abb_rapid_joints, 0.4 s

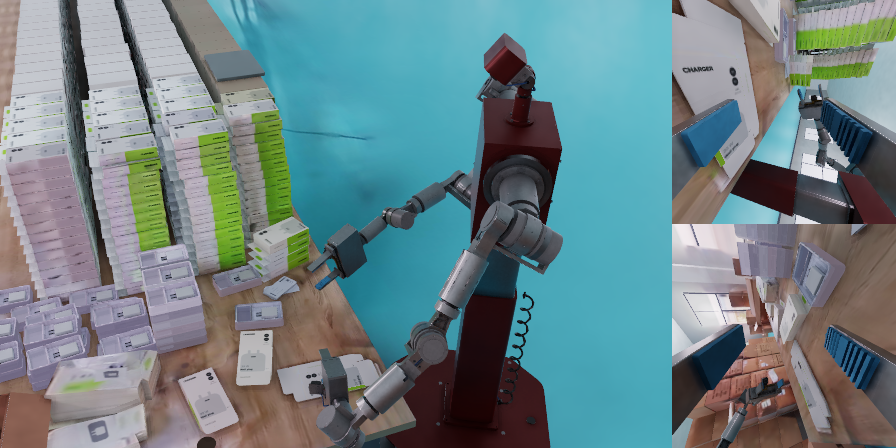R joints 121 -108 43 46 30 -8 -109, 480 73 128, 62 72 -31, -20 -24 -95, 74. L joints -117 -59 94 -19 -107 91 38, 394 400 110, 37 -89 -27, 11 -25 96, 74. Torso joints 193. Base. Head 0 54. Camera 172 1543 1339, 14 -81 -56, -99 -17 0
T_ROB_R: MoveAbsJ [121.3,-107.9,42.9,45.9,30.4,-8.4,-109.4], vmax, fine, tool0;
T_ROB_R: g_MoveTo 74.0;
T_ROB_L: MoveAbsJ [-116.9,-58.7,94.3,-18.8,-107.2,91.0,38.0], vmax, fine, tool0;
T_ROB_L: g_MoveTo 74.0;
Set_torso [192.9];
Set_base [0.0,0.0,0.0];
Set_head [0.0,54.2];

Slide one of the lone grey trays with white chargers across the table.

Set_base [12.6,14.9,-1.4];
